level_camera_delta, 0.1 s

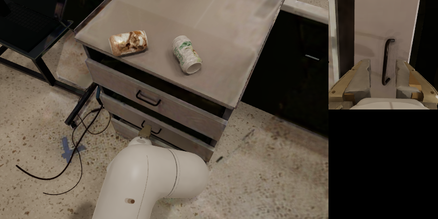R -67 949 436, 25 46 85, 14 -89 44, 39. Camera 1330, 0 86 50, 100 0 0

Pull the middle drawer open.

R501501504500500500501
